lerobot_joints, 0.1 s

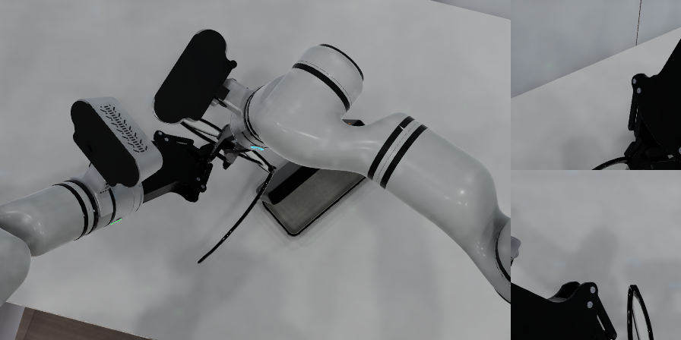R joints 88 111 -131 -48 -109 -65 172, 399 105 152, 19 28 -94, 92 -37 7, 4. L joints 3 -110 101 108 132 54 -148, 372 124 152, 58 -50 -64, -67 -74 -2, 0. Camera 96 19 1034, 29 5 -96, 17 -99 0
{"right_j1.pos": 88.1, "right_j2.pos": 110.9, "right_j3.pos": -130.7, "right_j4.pos": -47.5, "right_j5.pos": -109.2, "right_j6.pos": -64.6, "right_j7.pos": 172.2, "right_grip.pos": 6, "left_j1.pos": 3.5, "left_j2.pos": -110.3, "left_j3.pos": 101.1, "left_j4.pos": 108.1, "left_j5.pos": 131.7, "left_j6.pos": 54.0, "left_j7.pos": -148.2, "left_grip.pos": 0}

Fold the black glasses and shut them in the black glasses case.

{"right_j1.pos": 88.1, "right_j2.pos": 110.9, "right_j3.pos": -130.7, "right_j4.pos": -47.5, "right_j5.pos": -109.2, "right_j6.pos": -64.6, "right_j7.pos": 172.2, "right_grip.pos": 0, "left_j1.pos": 8.4, "left_j2.pos": -110.0, "left_j3.pos": 104.3, "left_j4.pos": 115.8, "left_j5.pos": 135.5, "left_j6.pos": 55.5, "left_j7.pos": -151.8, "left_grip.pos": 0}
